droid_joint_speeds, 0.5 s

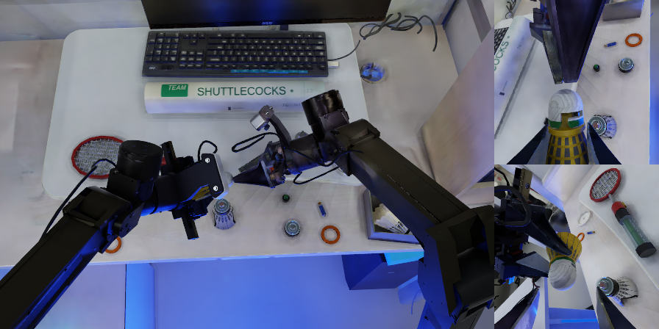R joints 21 107 81 -30 -64 -6, 345 0 179, -11 92 -37, 66 -21 -72, 51. L joints -26 82 61 -21 23 48, 332 59 169, 39 -66 -64, -92 -24 -31, 35. Camera 14 5 909, 43 -2 -90, -5 -100 -1

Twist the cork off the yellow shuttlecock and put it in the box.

[0.10, 0.07, 0.03, 0.13, 0.00, 0.12, 0.43, 0.00, 0.00, 0.00, 0.00, 0.00, 0.00, 1.00]
